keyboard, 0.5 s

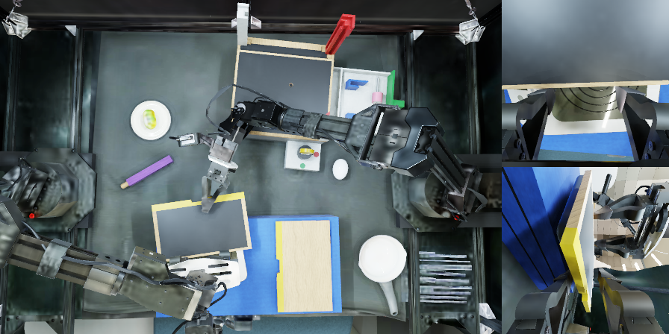R -78 724 -32, -41 14 -90, -6 -99 -13, 32. L -82 713 -142, -2 100 3, 99 2 10, 63. Camera 848, 2 100 8, 100 -2 0

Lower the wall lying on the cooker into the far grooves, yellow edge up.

R> x32 L> r10 s7
